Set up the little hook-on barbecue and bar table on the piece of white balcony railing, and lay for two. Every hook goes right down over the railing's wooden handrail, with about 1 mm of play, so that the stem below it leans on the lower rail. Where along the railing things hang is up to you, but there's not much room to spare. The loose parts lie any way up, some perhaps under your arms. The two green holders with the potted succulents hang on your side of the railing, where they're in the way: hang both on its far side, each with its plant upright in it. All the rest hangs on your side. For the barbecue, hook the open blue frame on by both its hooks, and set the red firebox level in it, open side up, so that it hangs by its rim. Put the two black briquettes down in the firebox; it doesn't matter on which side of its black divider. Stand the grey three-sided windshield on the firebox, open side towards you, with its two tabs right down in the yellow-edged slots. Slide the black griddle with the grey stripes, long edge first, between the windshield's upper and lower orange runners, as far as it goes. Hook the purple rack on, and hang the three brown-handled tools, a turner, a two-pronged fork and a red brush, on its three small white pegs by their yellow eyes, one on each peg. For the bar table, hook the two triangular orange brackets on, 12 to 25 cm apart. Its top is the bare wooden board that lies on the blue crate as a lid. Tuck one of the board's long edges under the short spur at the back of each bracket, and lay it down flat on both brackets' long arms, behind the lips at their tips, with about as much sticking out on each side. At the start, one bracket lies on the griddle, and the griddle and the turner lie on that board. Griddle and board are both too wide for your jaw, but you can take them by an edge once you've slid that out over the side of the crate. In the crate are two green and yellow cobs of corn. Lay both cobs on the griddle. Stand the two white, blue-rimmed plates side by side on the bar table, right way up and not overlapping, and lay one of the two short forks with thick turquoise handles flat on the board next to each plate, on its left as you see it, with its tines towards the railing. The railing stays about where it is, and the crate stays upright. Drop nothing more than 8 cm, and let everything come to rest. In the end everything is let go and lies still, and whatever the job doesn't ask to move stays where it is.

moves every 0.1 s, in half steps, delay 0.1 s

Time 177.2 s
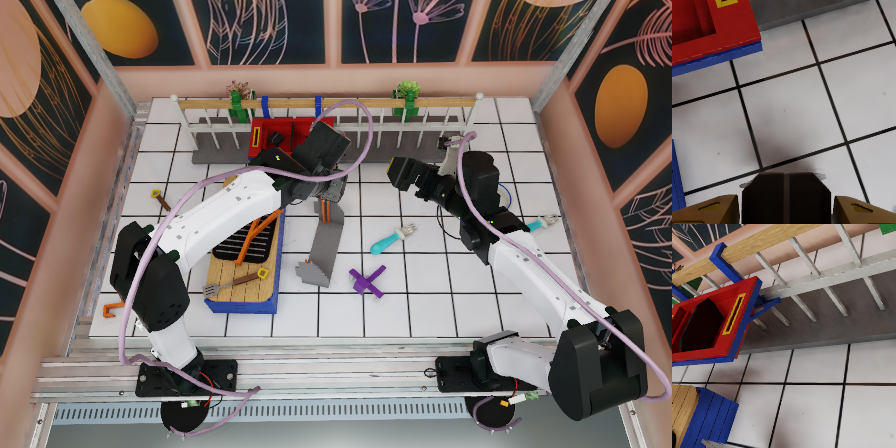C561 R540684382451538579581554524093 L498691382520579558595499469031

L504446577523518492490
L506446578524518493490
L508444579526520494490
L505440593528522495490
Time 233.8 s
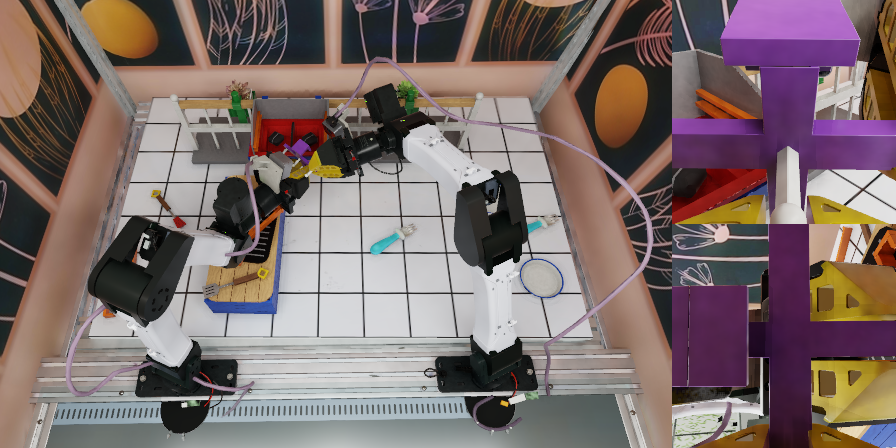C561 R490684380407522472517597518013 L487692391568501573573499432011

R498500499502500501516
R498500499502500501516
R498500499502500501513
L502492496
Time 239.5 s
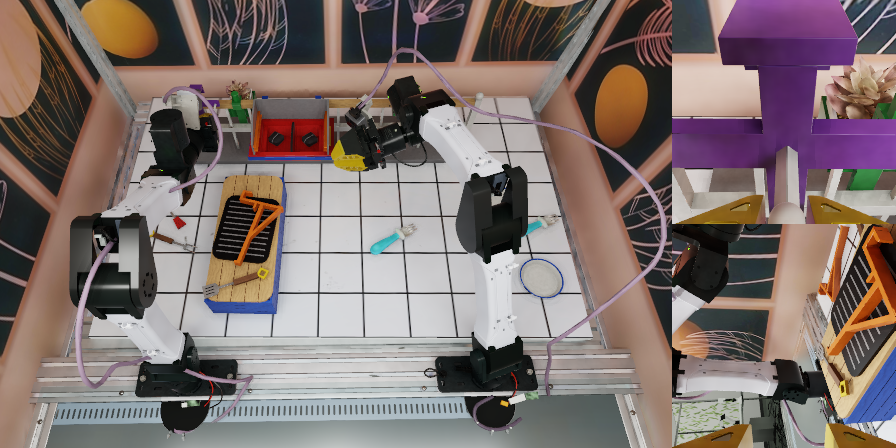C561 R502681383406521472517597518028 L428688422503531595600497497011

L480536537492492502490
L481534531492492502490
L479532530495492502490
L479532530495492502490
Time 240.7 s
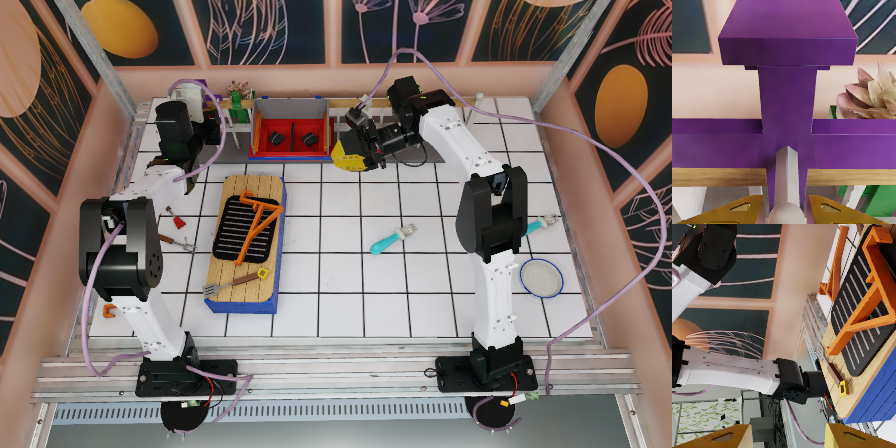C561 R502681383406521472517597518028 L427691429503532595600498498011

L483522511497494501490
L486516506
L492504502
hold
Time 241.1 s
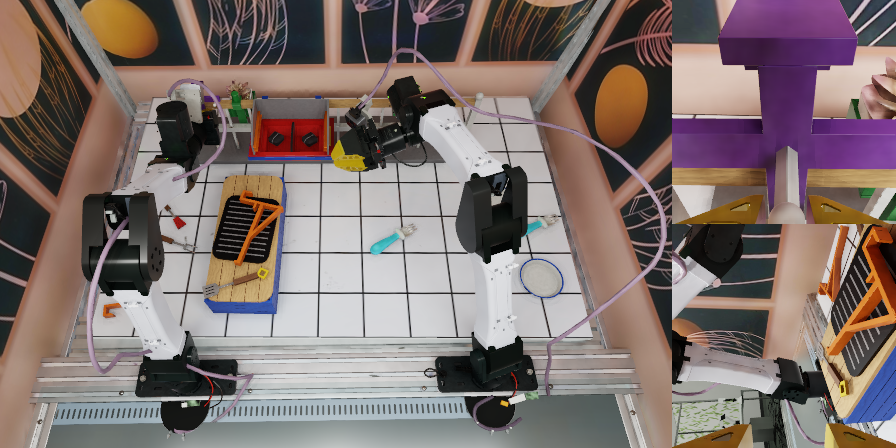C561 R502681383406521472517597518028 L425694431500533594600498501011

hold
hold
hold
L504500500
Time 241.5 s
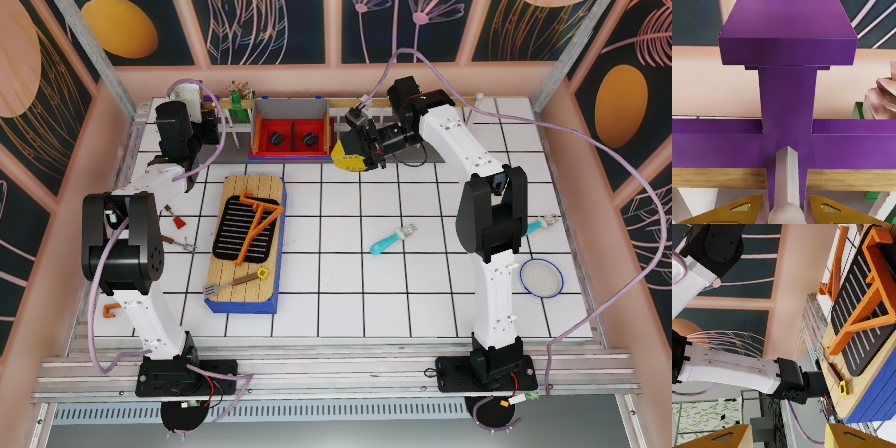C561 R502681383406521472517597518028 L424694431500533594600498501011

L504502500
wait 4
L502508501
L501516503
L500522504
L501524503
L500524500
L500522500
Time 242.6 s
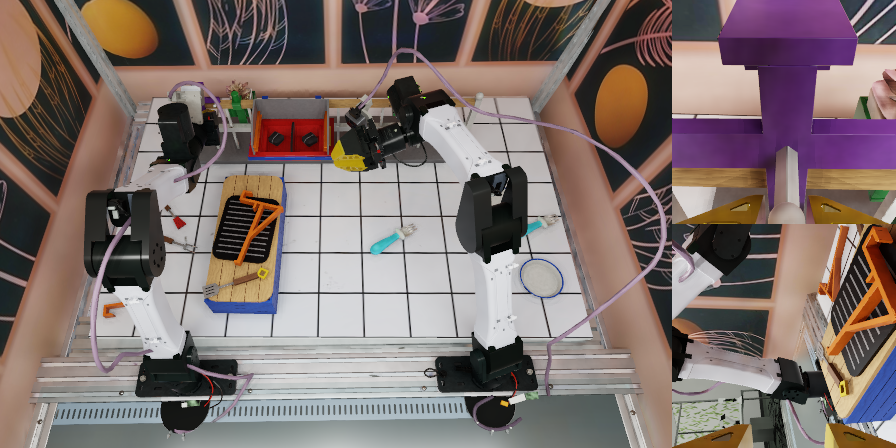C561 R502681383406521472517597518028 L424696432500533595600498501011

L499524497
L499528497500500500490
L500526496
L498526495
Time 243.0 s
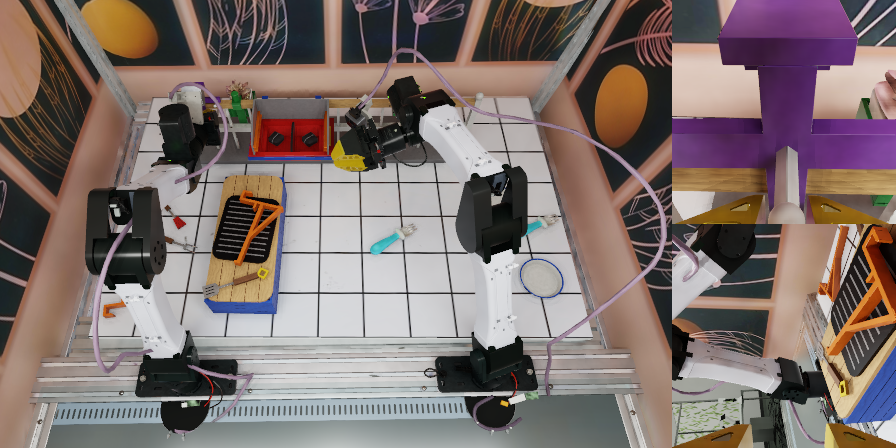C561 R502681383406521472517597518028 L424697433500531595600498501011

L500526496
L500526496
L498526495
L498526495
L498526495
L501526494
L499530493
L499534493
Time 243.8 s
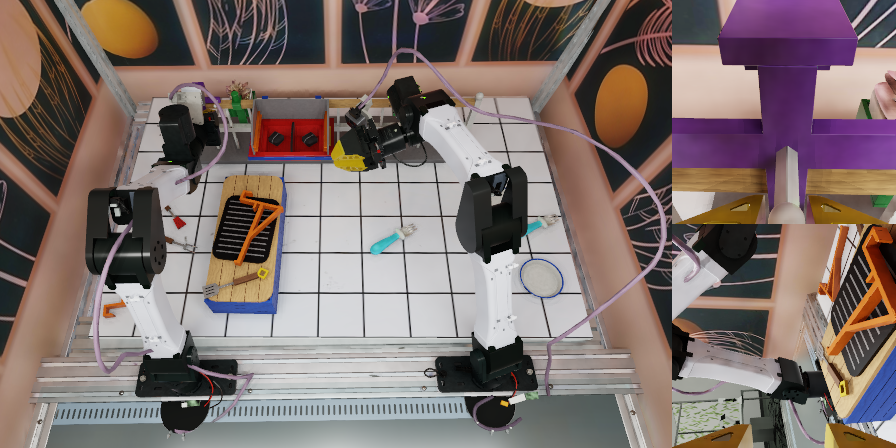C561 R502681383406521472517597518028 L424697433500531595600498501011

L499542493
L498550490
L499560488493500501490
L499568488491500500490
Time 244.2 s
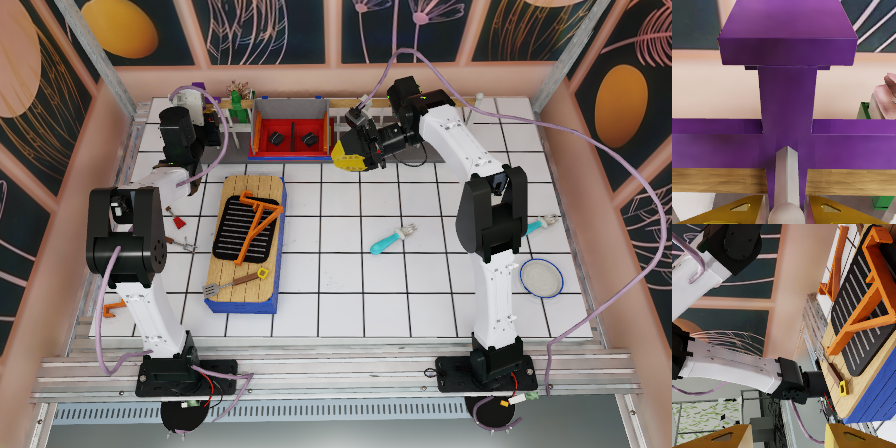C561 R502681383406521472517597518028 L424697433500528596600498501011

L499568488488500501490
L500574487484500500490
L499580486482500499490
L500586484479500500490
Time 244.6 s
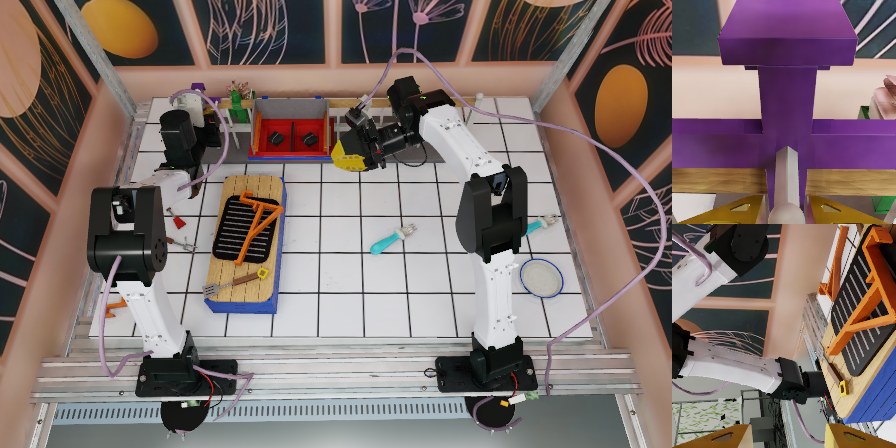C561 R502681383406521472517597518028 L424697433500525597600498501011

L500588484479500500490
L499592481477500501490
L500598479473500499490
L499602477470500500490
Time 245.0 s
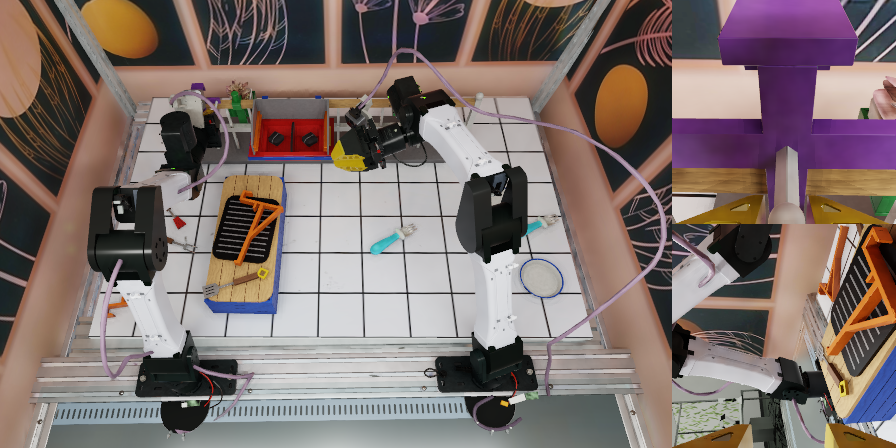C561 R502681383406521472517597518028 L424697433500523597600498501011

L499602477470500500490
L499600477470500500490
L499592477473500499490
L499582477475500500490
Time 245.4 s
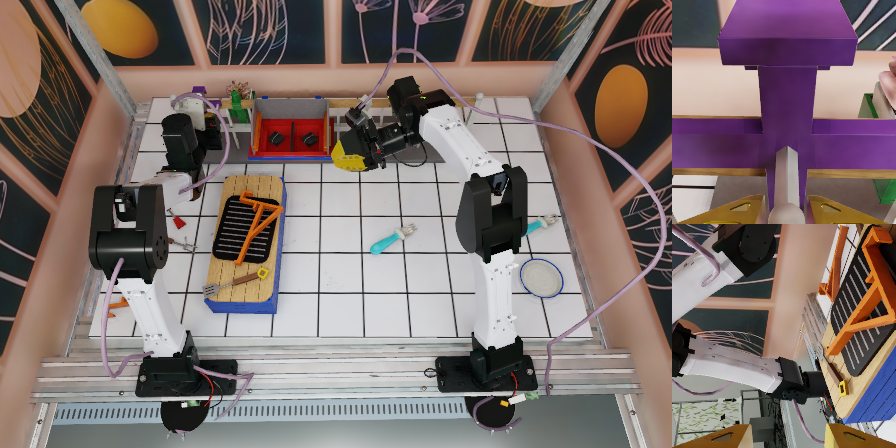C561 R502681383406521472517597518028 L424699433500525597600498501011

L501578478475500500490
L501578478475500500490
L501578478477500501490
L501576478477500501490
L500582475475500500490
L498586474475500500490
L499592472473500499490
L500590470473500499490
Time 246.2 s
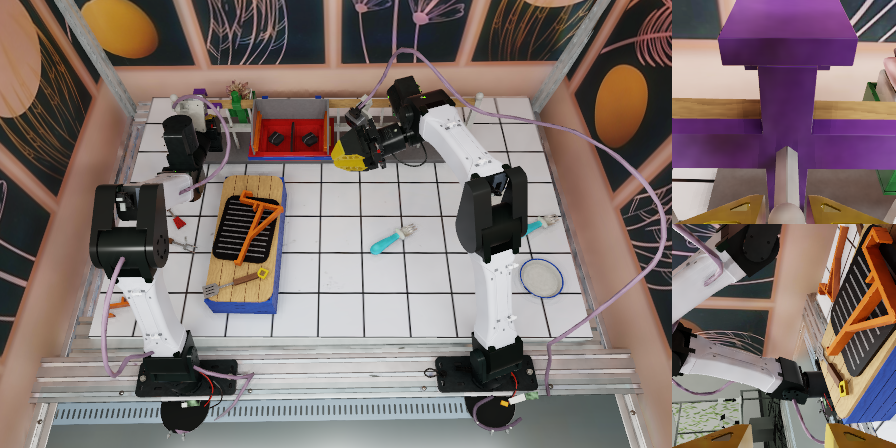C561 R502681383406521472517597518028 L424702433500527596600498501011

L501578469475500500490
L500562470479500500490
L502562471479500500490
L500566470479500500490
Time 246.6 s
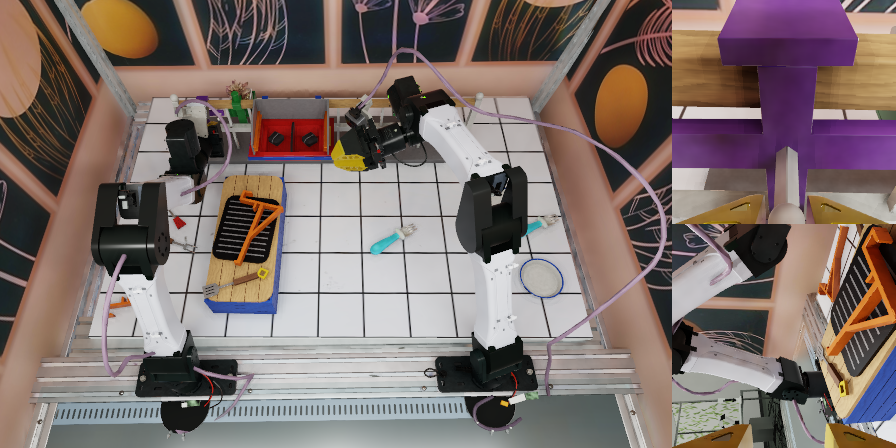C561 R502681383406521472517597518028 L424706432500530595600498501011

L501568469479500500490
L500566470479500500490
L501566469479500500490
L501566469479500500490
L501566469479500500490
L500566470479500500490
L500566470479500500490
L501566469479500500490
L501566469479500500490
L500566470478500499490
L500566470478500499490
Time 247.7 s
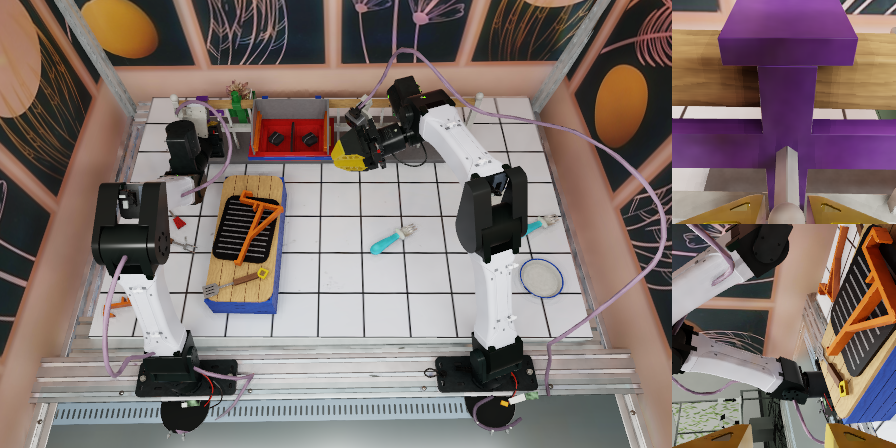C561 R502681383406521472517597518028 L424706432500530596600498501011

L501566469478500499490
L501534485488500501490
L500500500498500499490
L500502500498500499533
L500502500498500499533
L501502498497500501525
hold
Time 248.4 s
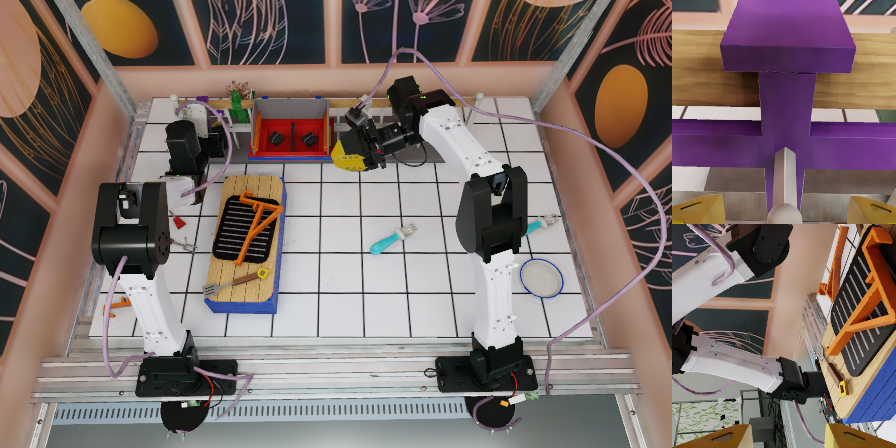C561 R502681383406521472517597518028 L424706432500529596600498501042

hold
hold
hold
hold
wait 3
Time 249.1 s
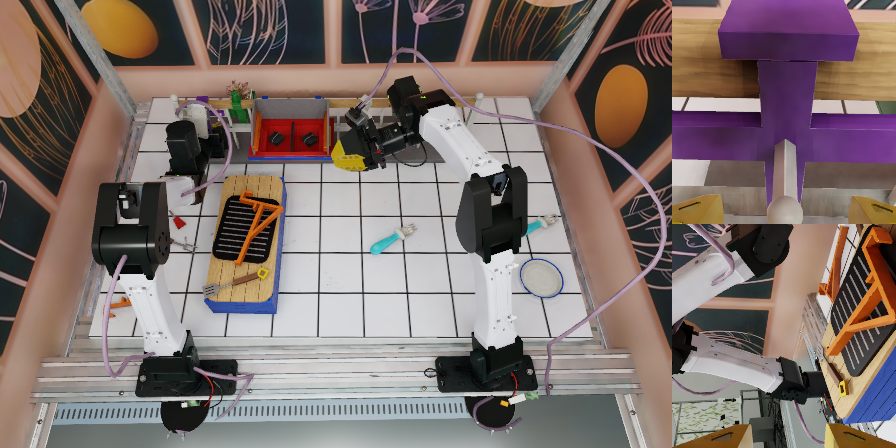C561 R502681383406521472517597518028 L424707432500531595600498501043

L499496502
L499494502
L499494502
L501494503
L501494503
L499494502
L499494502
L501494503
L502494501
L500496500
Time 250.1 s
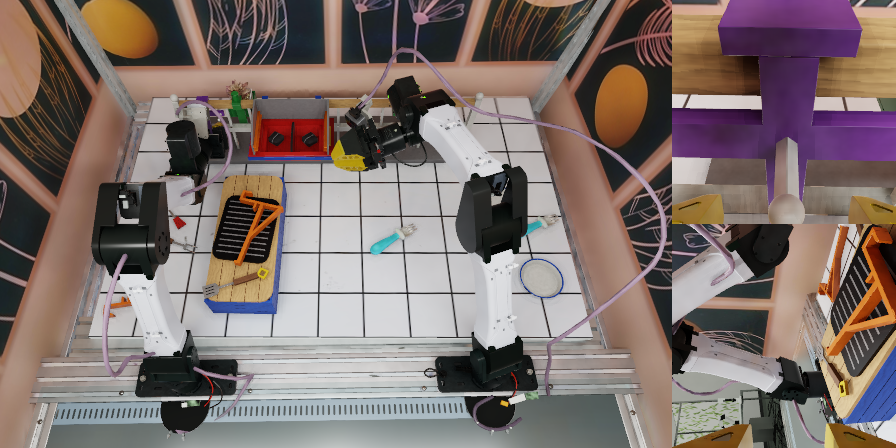C561 R502681383406521472517597518028 L424707432499531595600499501043

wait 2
L499494488
L501490478
L500490462498500499500
L501492448496500500500
L499486438494500499500
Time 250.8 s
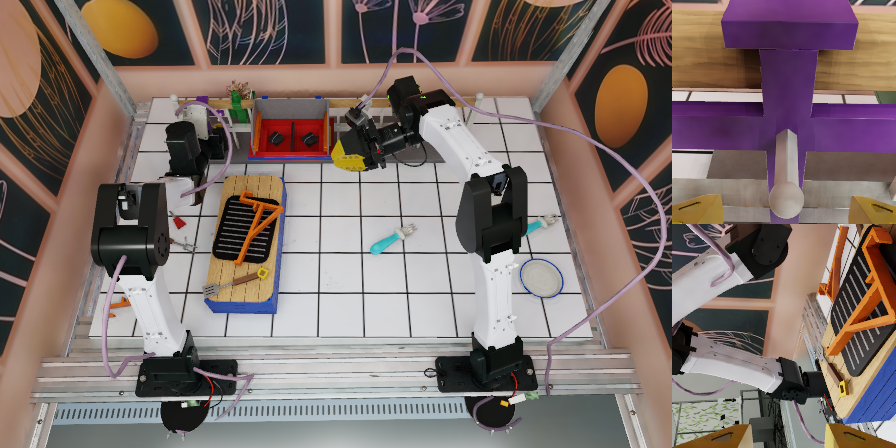C561 R502681383406521472517597518028 L424707430499532595600499501043

L499484434494500499500
L495490429491494495500
L488496425489488494500
L484508419487478491527
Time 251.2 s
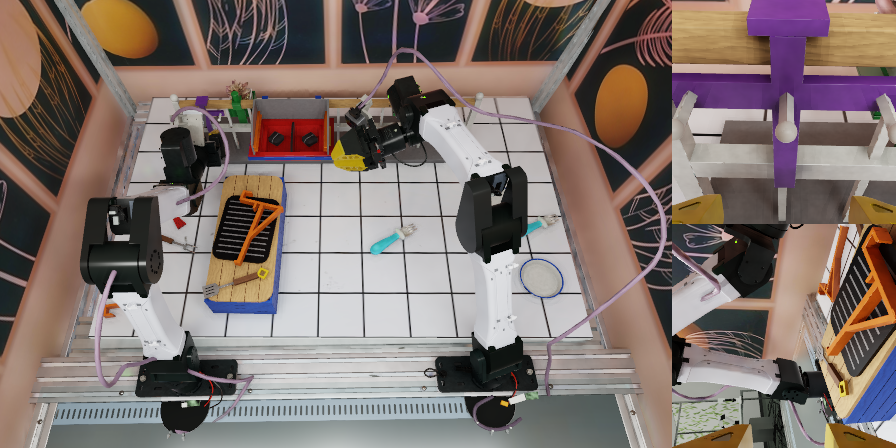C561 R502681383406521472517597518028 L424704422498533594600499502043

L484518412485470485527
L474530404483462482514
L469536402481456481500
L472532421483464484500
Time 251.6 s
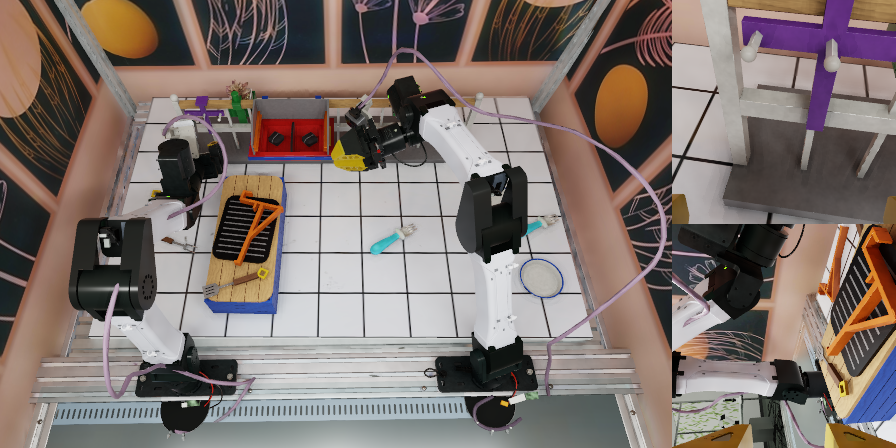C561 R502681383406521472517597518028 L421704411487539591599495516070

L467534419483462484500
L466538411484460483500
L473538420485466485500
L471538414483464484500
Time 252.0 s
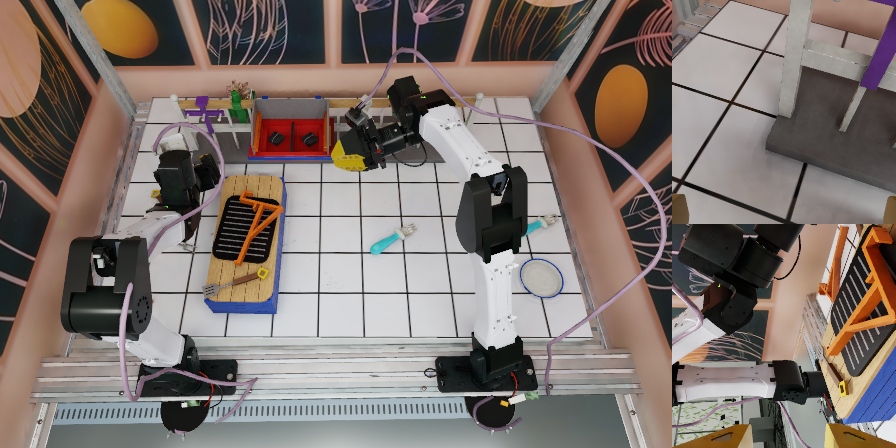C561 R502681383406521472517597518028 L416707401474545586594490533070

L468538408483460484500
L475538416484466487500
L471538410482462486500
L470542404481460485500
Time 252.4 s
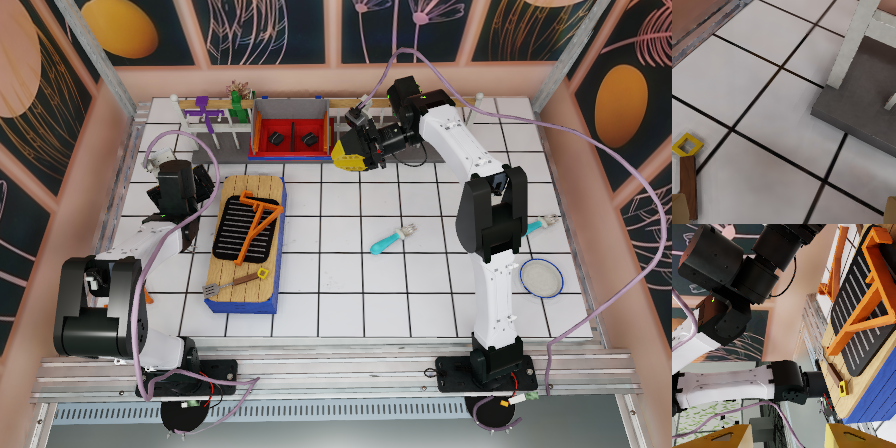C561 R502681383406521472517597518028 L413708392465550579588487547070

L473542415482466486500
L468542408482462486500
L463546401481460485500
L466544407482464488500
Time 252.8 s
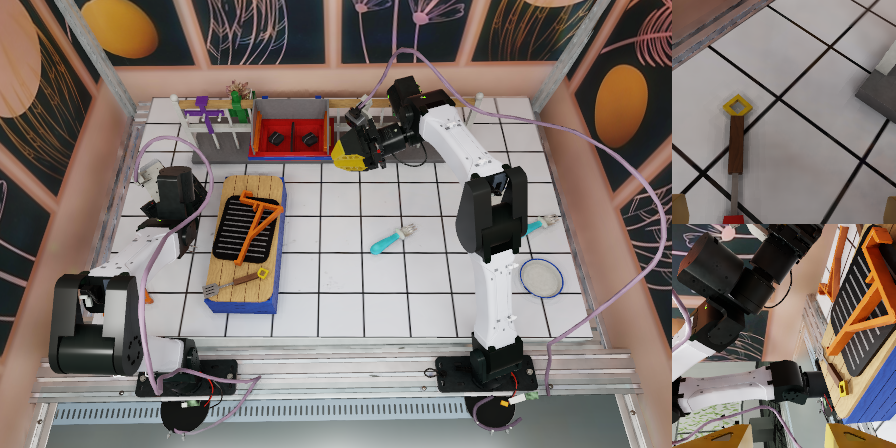C561 R502681383406521472517597518028 L409710382456557570577484562070

L464542401480460487500
L456544395480456487500
L460540406481460490500
L461538400481458490500
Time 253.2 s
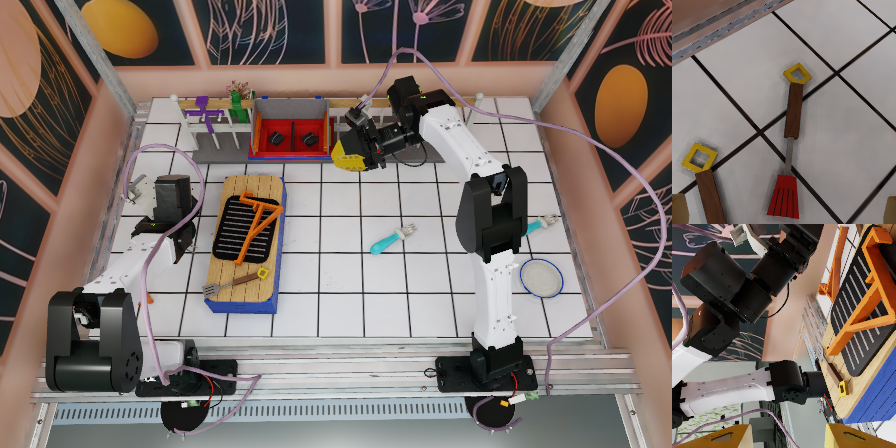C561 R502681383406521472517597518028 L405713373450563559565483574070

L463540392478456486500
L460538381477450483500
L458534375477448483500
L463534378477448483500
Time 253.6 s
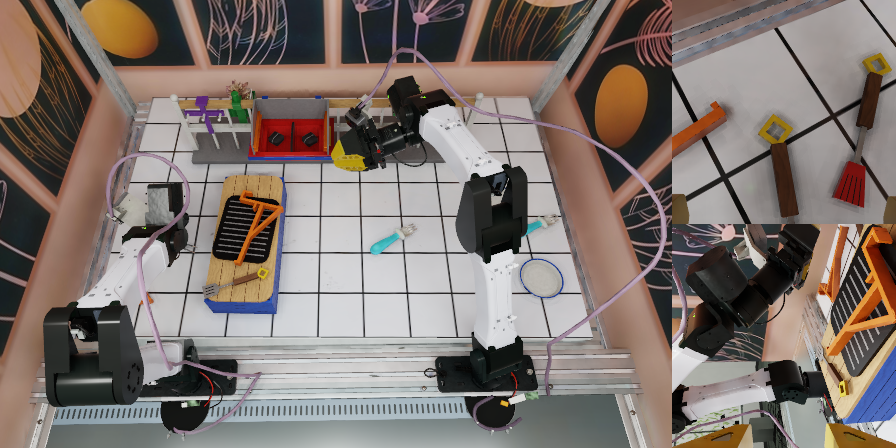C561 R502681383406521472517597518028 L400715361445570545549484586070

L467532380478450481500
L472532383477450479500
L476532383479452475500
L482532386477454474500
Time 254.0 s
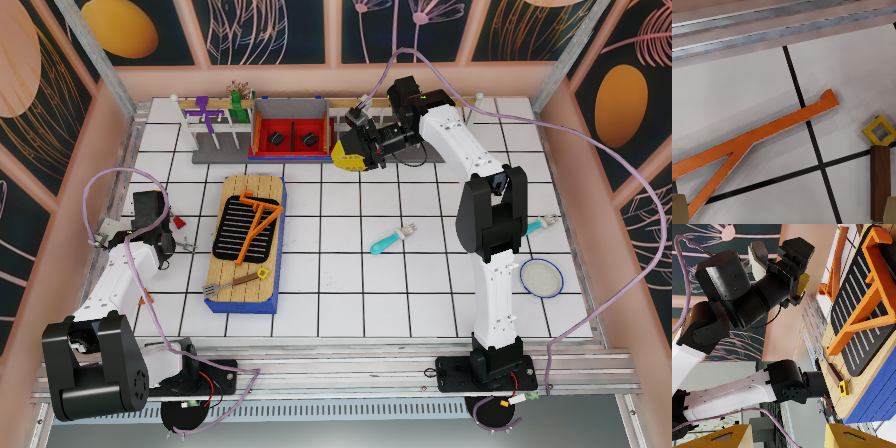C561 R502681383406521472517597518028 L394718349443577528528487595070

L485528392479456475500
L493522415483468482500
L497518426483472484500
L498514436487476486500
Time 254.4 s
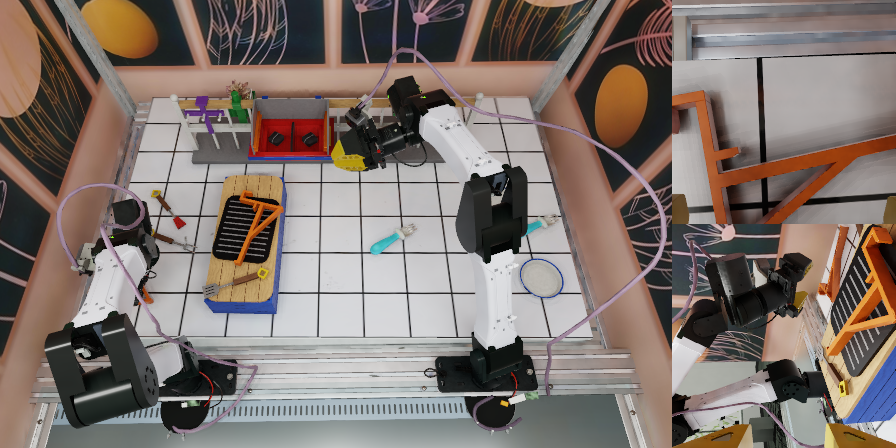C561 R502681383406521472517597518028 L389721335446584509505492600070

L497514437486476488500
L499512443488480489500
L504510450489484492500
L502508458490486493500
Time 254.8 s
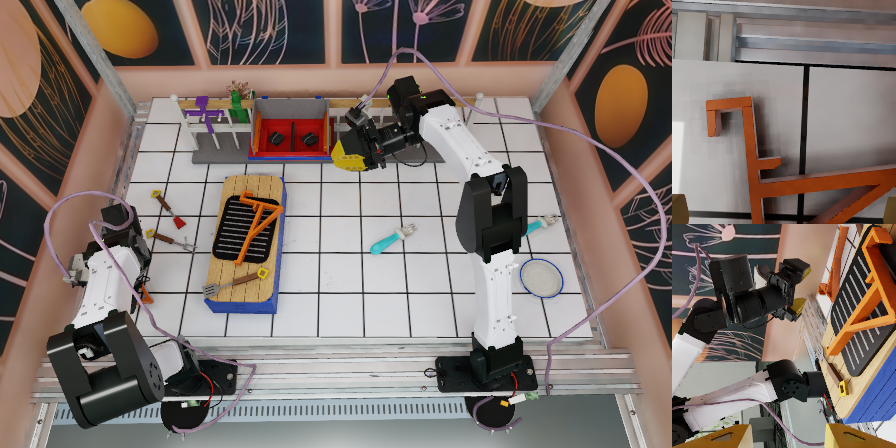C561 R502681383406521472517597518028 L387722331448585502496495600070

L499506463492486494500
L496506466492484494500
L494504469492484494500
L493504471492486494500
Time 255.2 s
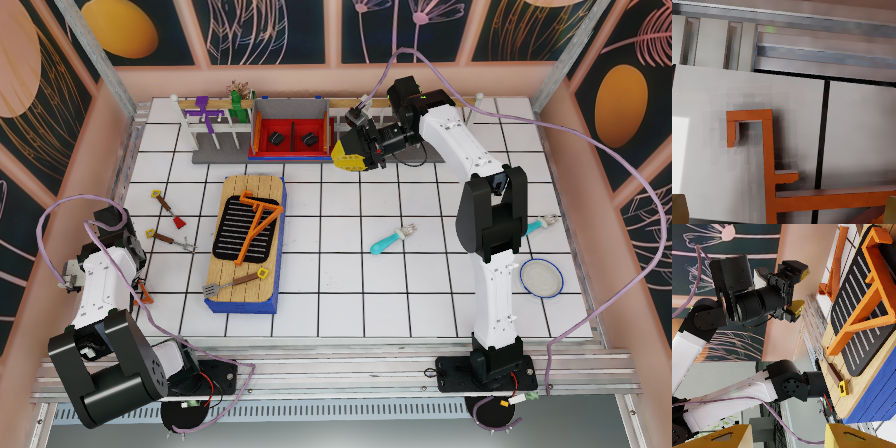C561 R502681383406521472517597518028 L385722328448586499489495599070

L499508472492490494500
L505512473490492493500
L510512478490496493500
L511512479490496493500
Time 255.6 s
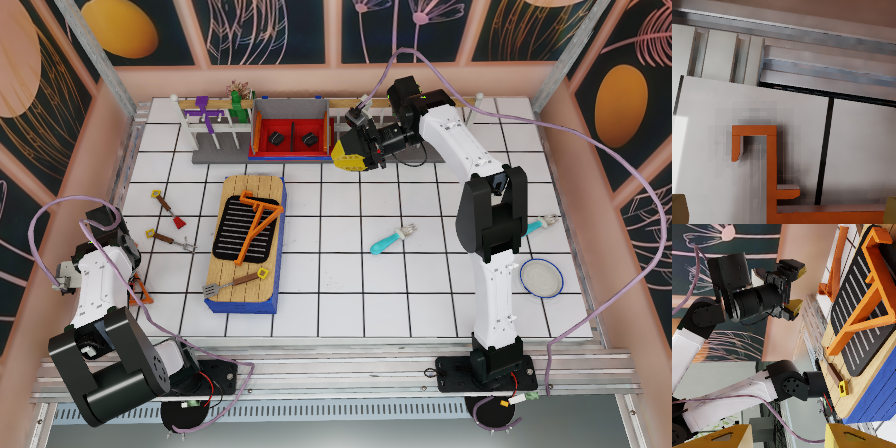C561 R502681383406521472517597518028 L383722327448586497485494599070

L511512479490496493500
L511512479490496493500
L510510481492496494500
L507508483493496496500
L505506487
L504504493
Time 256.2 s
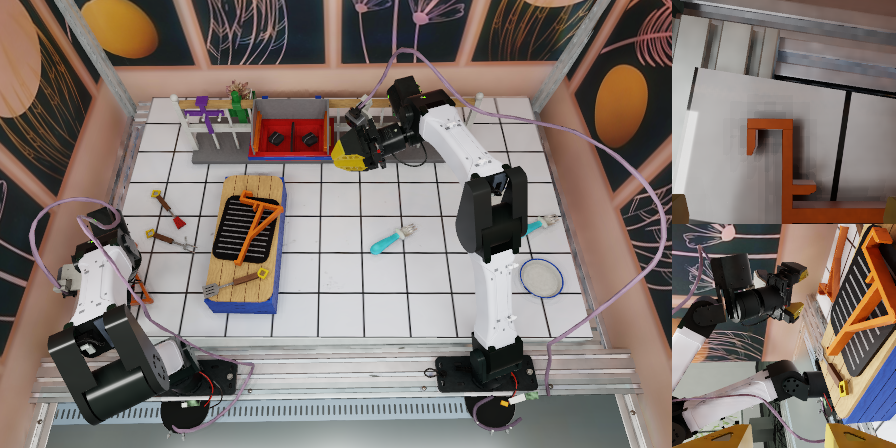C561 R502681383406521472517597518028 L384722325450587494484498599070

L503502495
hold
hold
hold
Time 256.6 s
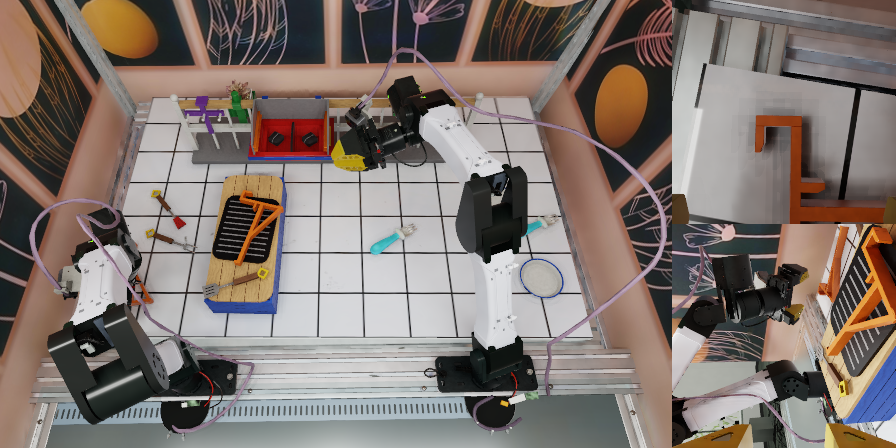C561 R502681383406521472517597518028 L385723325451587493483499599070

hold
L492518502502502501500
L484536505504504502500
L473552499504504502500
L468554501505504503500
L466542509509506505500
L468532517511506506500
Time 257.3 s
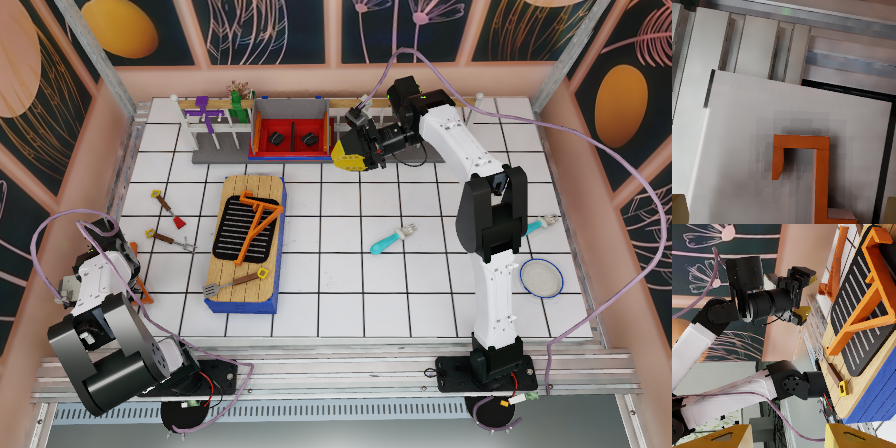C561 R502681383406521472517597518028 L382730322452587490481501598070

L473528520509506505500
L478526515507506504500
L482524513507506504500
L485518510507506504500
